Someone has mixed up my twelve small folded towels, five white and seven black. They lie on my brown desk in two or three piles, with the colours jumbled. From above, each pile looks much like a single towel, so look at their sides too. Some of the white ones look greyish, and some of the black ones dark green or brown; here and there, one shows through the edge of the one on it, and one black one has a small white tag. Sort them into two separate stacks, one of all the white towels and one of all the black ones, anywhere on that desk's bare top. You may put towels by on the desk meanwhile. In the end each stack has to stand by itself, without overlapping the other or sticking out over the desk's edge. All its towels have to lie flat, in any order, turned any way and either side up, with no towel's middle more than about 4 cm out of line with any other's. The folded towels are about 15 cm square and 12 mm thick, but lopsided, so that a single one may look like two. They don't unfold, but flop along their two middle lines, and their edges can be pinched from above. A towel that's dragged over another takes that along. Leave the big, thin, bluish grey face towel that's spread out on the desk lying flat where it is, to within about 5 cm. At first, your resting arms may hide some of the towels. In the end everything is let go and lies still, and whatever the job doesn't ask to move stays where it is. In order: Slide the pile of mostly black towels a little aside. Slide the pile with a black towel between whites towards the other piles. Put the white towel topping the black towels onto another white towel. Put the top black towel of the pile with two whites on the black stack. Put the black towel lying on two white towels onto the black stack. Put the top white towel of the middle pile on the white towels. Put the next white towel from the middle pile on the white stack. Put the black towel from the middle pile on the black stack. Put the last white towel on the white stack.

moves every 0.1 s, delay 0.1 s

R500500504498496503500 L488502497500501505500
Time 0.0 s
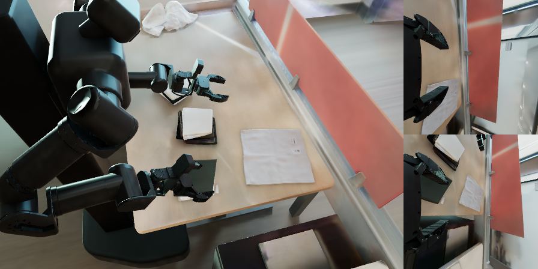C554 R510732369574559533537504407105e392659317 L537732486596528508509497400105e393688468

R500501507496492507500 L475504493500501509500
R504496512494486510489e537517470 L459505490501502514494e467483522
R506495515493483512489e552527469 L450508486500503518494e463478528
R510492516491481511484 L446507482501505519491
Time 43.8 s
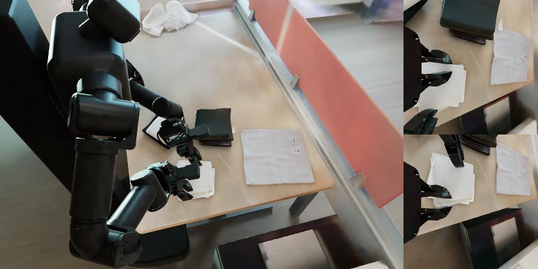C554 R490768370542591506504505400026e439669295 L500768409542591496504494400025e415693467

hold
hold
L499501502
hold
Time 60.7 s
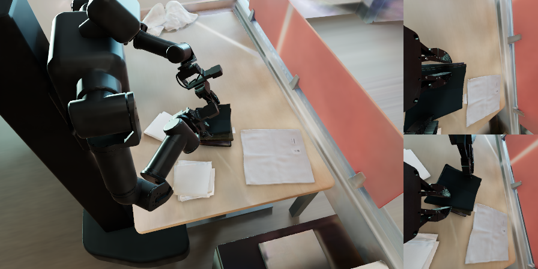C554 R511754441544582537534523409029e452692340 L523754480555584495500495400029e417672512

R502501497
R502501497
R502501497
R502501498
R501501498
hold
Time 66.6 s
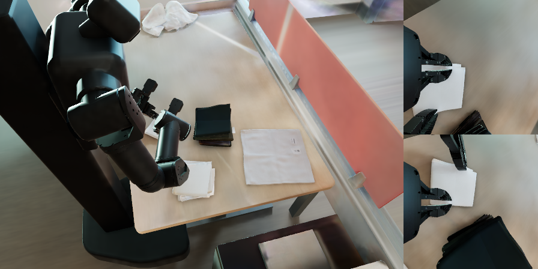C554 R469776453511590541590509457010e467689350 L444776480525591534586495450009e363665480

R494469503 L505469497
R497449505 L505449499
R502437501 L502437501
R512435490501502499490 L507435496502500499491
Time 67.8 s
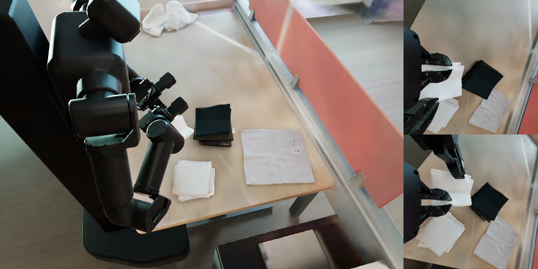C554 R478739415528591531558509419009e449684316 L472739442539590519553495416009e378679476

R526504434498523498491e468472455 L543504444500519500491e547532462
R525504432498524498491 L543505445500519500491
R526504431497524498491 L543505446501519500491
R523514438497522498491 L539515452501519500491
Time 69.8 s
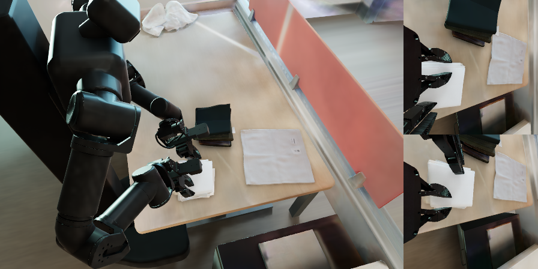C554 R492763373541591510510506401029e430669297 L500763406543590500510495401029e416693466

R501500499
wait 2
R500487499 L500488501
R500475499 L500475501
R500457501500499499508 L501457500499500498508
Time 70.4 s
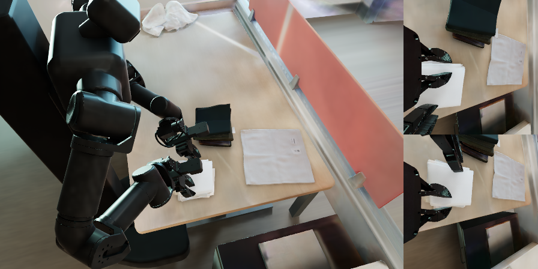C554 R493758372542590509510505401029e431667295 L499758407542591501511496401029e416693466

R499446500500499498508 L501446500499500497508
R500446502501499497515 L502447499499501497515e503500500
R498453502501500497511 L502452497499501496511e505500498
R498466502501500498511e496490494 L504464498500500496511
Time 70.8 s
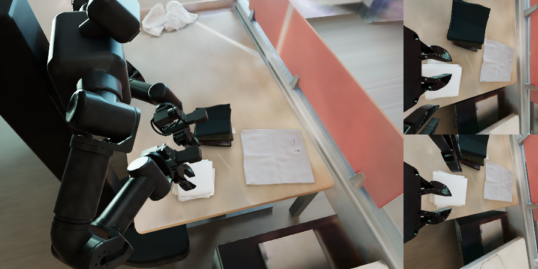C554 R493740372545589509510504401041e432662290 L499740408545589501511495401040e415693465

R497477502501500499506 L503474497500500498507
R498489500 L502487498
R498497500 L500496498e500500501
R498500500 Le503500508
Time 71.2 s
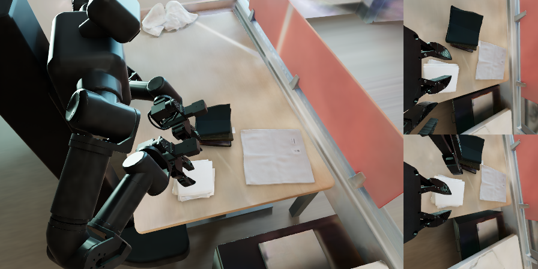C554 R493732372547588509510505401049e431660289 L500732407547588501511495401049e414693461

R497500501 Le504500508
R497500501 Le504500507
R498500501 Le504500507
Le503500507
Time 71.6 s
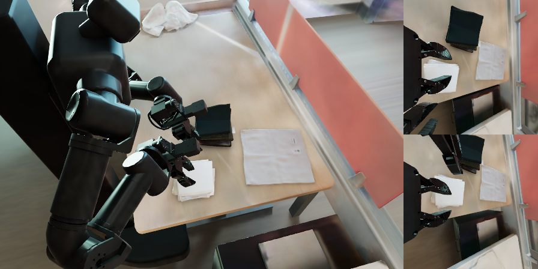C554 R493732372546588509510505401049e431660289 L500732407547588501511495401049e414693461

Le503500507
Le503500507
Le503500507
Le503500507
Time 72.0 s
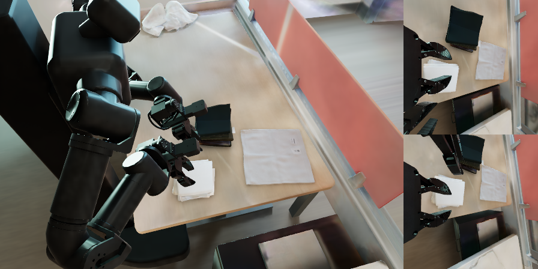C554 R493732372546588509510505401049e431660289 L500732407547588501511495401049e414693461

Le503500507
Le503500507
Le503500507
Le503500507
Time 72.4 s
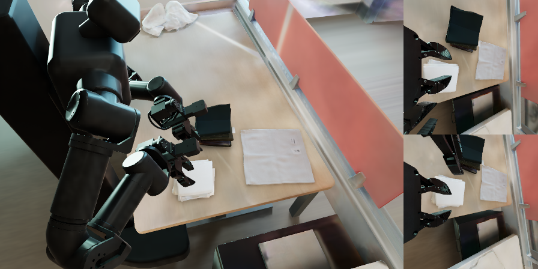C554 R492732372546588509510505401049e431660289 L500732407547588501511495401049e414693461

Le503500507
Le503500507
Le503500507
Le503500507
done
